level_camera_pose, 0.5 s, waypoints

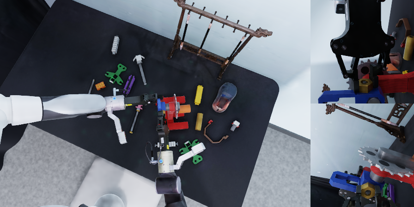R 26 864 165, -7 0 100, 32 95 2, 23. L 16 863 232, 99 1 12, -1 100 1, 23. Camera 1029, 0 97 24, 100 0 0
R507716291493500600532595502023 L504716308599501512499600501023

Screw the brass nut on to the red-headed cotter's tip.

R507715292493500600480598499000 L504716306600501510499600501000
